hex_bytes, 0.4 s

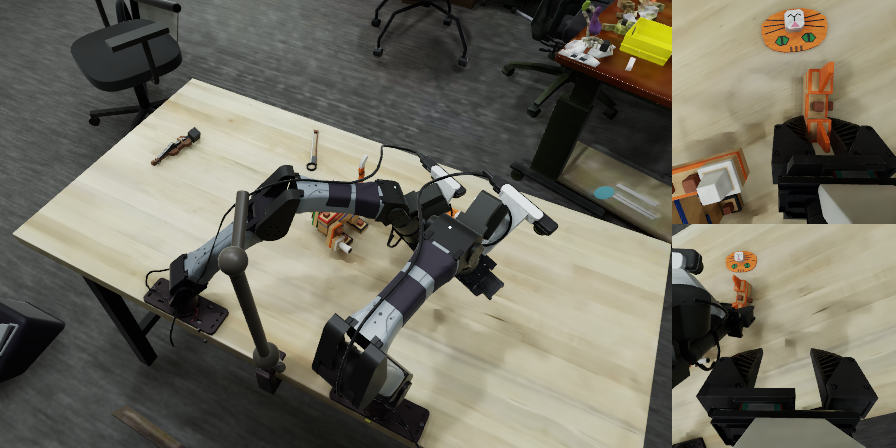R 261 855 586, 29 86 42, 66 14 -74, 77. L 228 1032 771, 41 87 28, 54 1 -84, 31. Camera 1064, 0 78 63, 100 0 0

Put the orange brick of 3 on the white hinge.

8008008008008008002AE9226A33AF85C8107A1FFF
